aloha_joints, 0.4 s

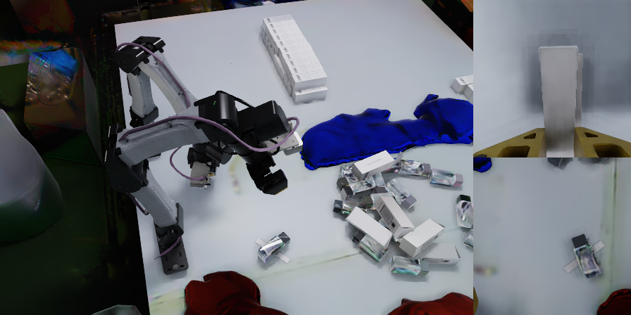R joints -12 76 97 -83 -6 -12, 276 -251 319, 48 0 -88, 3 -100 1, 94. L joints -56 97 55 -46 0 57, 158 -20 32, 2 -2 -100, -92 38 -3, 15. Camera 38 -748 1086, 18 58 -80, 96 -29 0
[-0.973, 1.687, 0.953, -0.809, -0.001, 0.990, 0.16, -0.204, 1.333, 1.700, -1.442, -0.104, -0.215, 1.00]

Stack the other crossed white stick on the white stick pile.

[-0.963, 1.695, 0.930, -0.805, -0.004, 0.982, 0.11, -0.204, 1.333, 1.700, -1.442, -0.104, -0.215, 1.00]
